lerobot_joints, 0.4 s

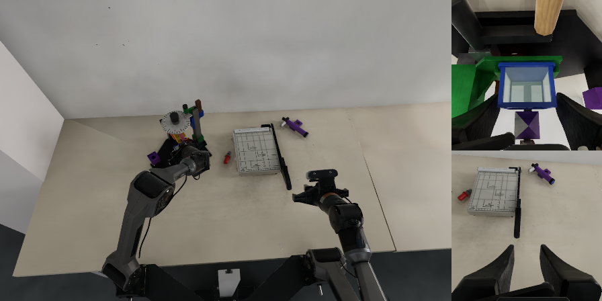R joints 0 39 -30 1 42 -3, 209 -296 190, 67 0 -74, 3 -100 2, 31. L joints -38 128 -82 68 49 65, 474 146 42, 65 39 -66, -52 86 0, 69. Camera -130 5 992, 53 -3 -85, -6 -100 0
{"right_j1.pos": 0.1, "right_j2.pos": 38.8, "right_j3.pos": -30.4, "right_j4.pos": 1.1, "right_j5.pos": 42.2, "right_j6.pos": -3.1, "right_grip.pos": 31, "left_j1.pos": -38.1, "left_j2.pos": 127.9, "left_j3.pos": -82.0, "left_j4.pos": 67.7, "left_j5.pos": 48.9, "left_j6.pos": 65.4, "left_grip.pos": 69}

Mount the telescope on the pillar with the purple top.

{"right_j1.pos": 1.0, "right_j2.pos": 56.3, "right_j3.pos": -40.9, "right_j4.pos": -14.4, "right_j5.pos": 38.0, "right_j6.pos": 2.0, "right_grip.pos": 37, "left_j1.pos": -43.5, "left_j2.pos": 123.0, "left_j3.pos": -78.5, "left_j4.pos": 64.7, "left_j5.pos": 53.0, "left_j6.pos": 64.7, "left_grip.pos": 69}
